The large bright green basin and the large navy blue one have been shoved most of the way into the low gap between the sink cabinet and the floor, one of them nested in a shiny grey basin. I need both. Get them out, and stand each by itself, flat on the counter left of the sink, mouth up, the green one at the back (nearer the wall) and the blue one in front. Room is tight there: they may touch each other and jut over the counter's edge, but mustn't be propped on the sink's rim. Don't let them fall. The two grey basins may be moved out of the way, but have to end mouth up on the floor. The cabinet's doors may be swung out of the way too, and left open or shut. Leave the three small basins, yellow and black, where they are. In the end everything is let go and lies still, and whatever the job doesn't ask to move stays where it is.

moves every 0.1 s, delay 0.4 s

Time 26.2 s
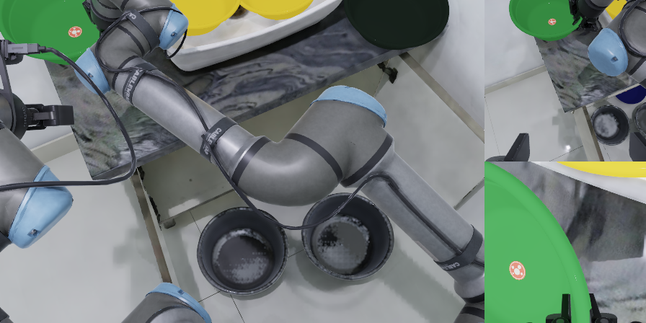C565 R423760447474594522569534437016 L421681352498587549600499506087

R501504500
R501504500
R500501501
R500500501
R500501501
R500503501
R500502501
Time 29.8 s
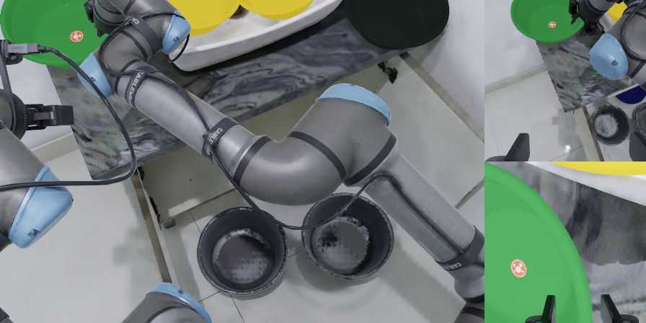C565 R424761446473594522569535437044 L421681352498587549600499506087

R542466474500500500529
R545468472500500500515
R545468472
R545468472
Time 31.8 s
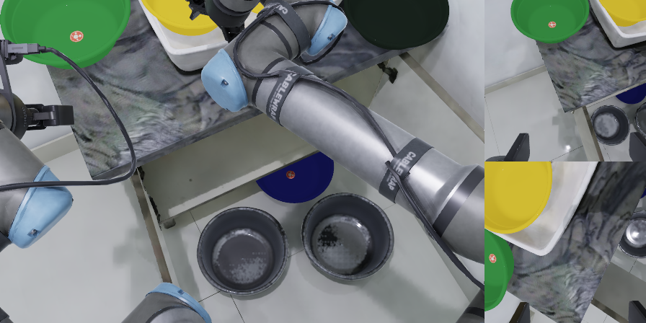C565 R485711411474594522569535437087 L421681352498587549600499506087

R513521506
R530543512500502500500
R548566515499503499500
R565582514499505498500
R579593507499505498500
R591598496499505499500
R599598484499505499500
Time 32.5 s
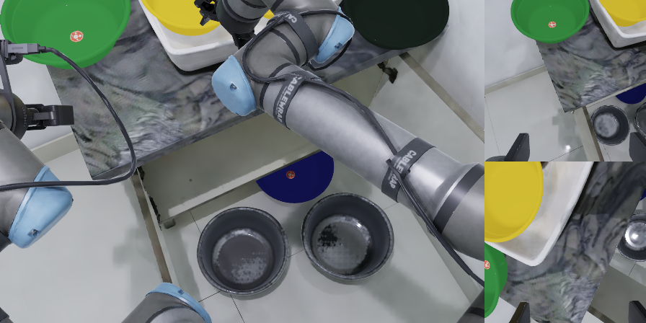C565 R492720414474594523569535436087 L421681352498587549600499506087

R602592471499505499500
R600583459499506498500
R593571450499505499500
R581557447499505499500
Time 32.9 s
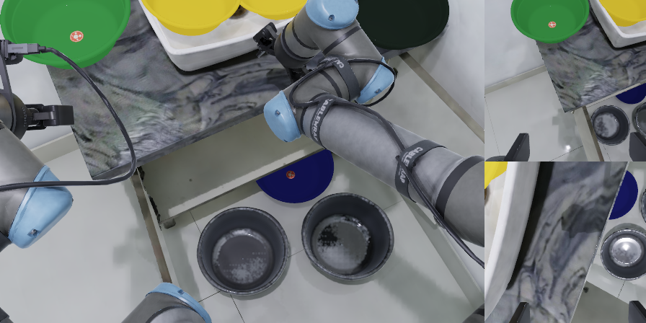C565 R521753416477594523565533432087 L421681352498587549600499506087

R567544449499503500500
R549530458499503499500
R530518472
R512508488
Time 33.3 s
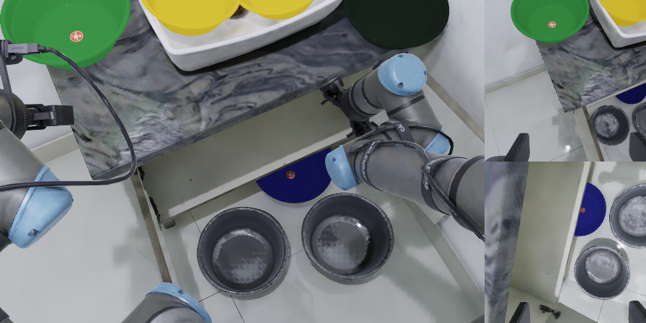C565 R557782402480595524561532427087 L421681352498587549600499506087

R503503498
hold
hold
hold
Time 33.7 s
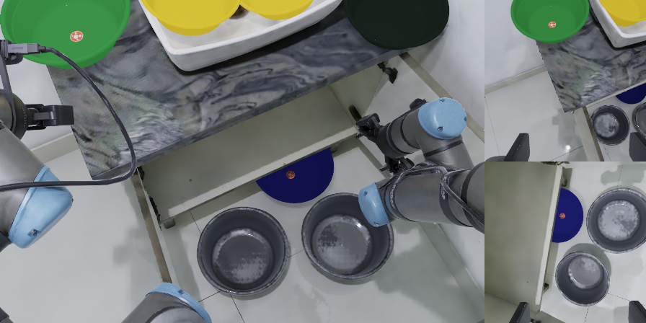C565 R574792388481595524559531425087 L421681352498587549600499506087

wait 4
R500501502
R499507507
R497515515
R496525524499500499500
R495535531
R495546536498500498500
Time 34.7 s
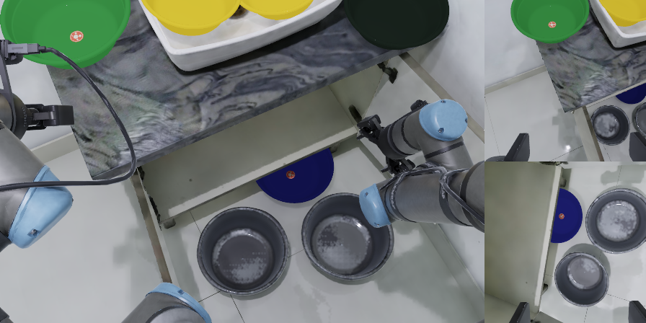C565 R574793389481595524559530425087 L421681352498587549600499506087

R496558538497500498500
R497569539497500497500
R499581538497500498500
R501591533497500497500
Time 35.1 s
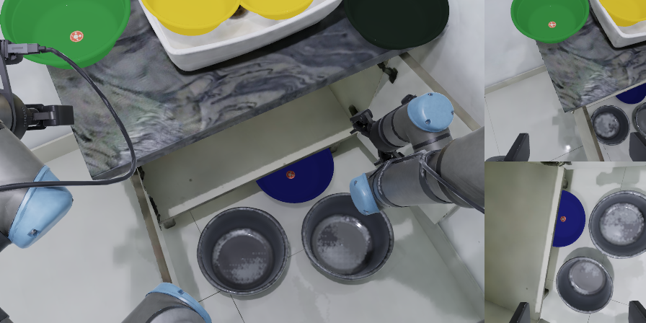C565 R572802398482596523559529425087 L421681352498587549600499506087

R505601527497500498500
R508610519497500497500
R512617510496500498500
R514620499496500497500
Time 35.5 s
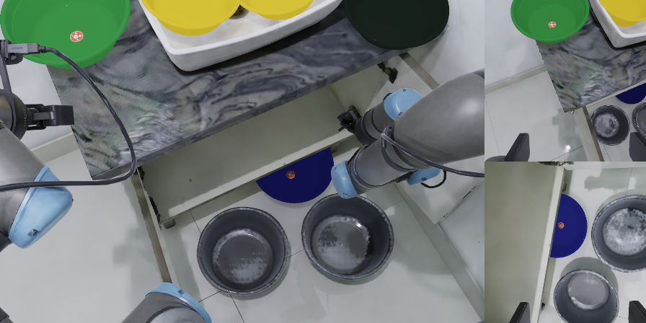C565 R570832414485597519560524423087 L421681352498587549600499506087

R517621487496500497500
R519620477497500497500
R522616468497500498500
R523609460497500498500
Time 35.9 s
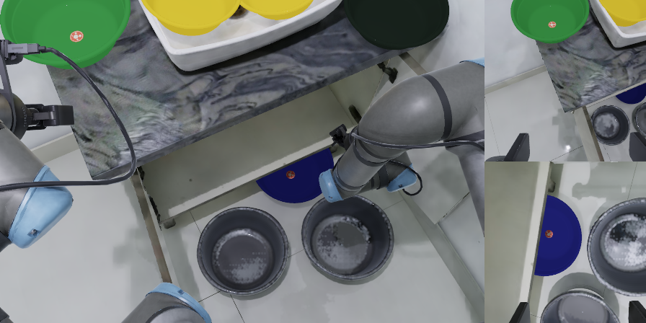C565 R573868419488598516560520423087 L421681352498587549600499506087

R523600454497500498500
R522590451497500498500
R521578450497500499500
R519565453497500499500
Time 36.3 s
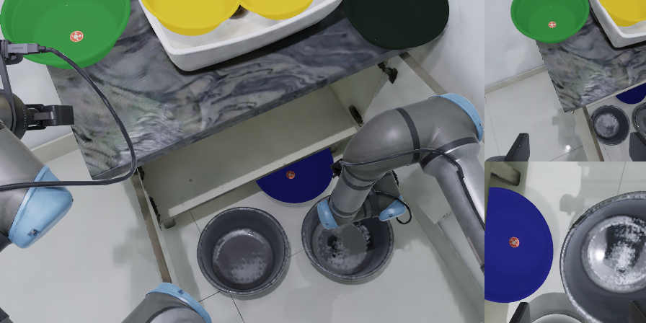C565 R580911411491599512561515422087 L421681352498587549600499506087

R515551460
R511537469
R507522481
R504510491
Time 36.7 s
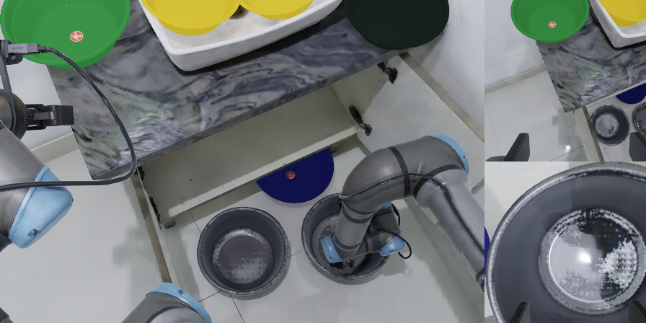C565 R589946391494599508561510422087 L421681352498587549600499506087

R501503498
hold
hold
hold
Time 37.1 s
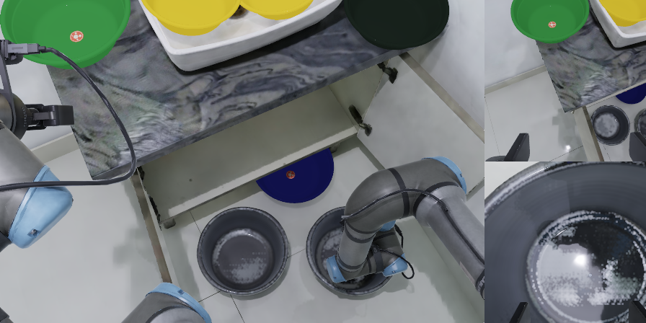C565 R592956384494600507561509421087 L421681352498587549600499506087

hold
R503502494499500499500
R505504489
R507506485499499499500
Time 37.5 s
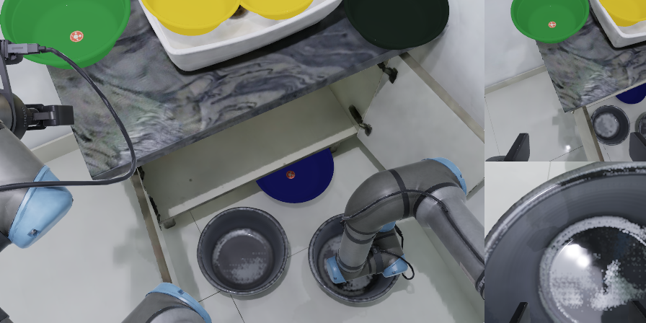C565 R592956383494600507561509421087 L421681352498587549600499506087

R507506485
R507505485499499499500
R507505485
R505504488
R505505488499499499500
R506505487
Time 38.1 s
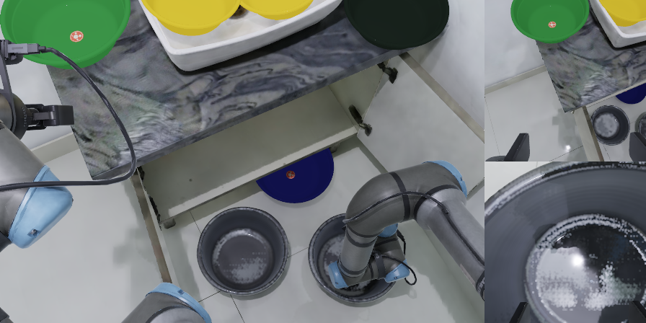C565 R595958379495600506562508422087 L421681352498587549600499506087

R507506485
R507506485499499500500
R507505486
R507505486
